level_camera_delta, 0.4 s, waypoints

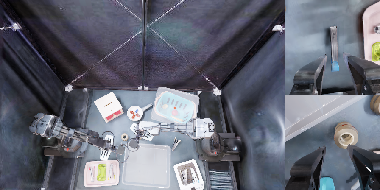R 12 1160 270, 0 100 0, -85 0 52, 38. L -216 1208 183, -1 100 0, -17 0 -98, 31. Camera 1250, 1 90 44, 100 -1 0

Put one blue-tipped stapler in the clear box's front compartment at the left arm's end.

R500499500501500500499 L501519499500499500499
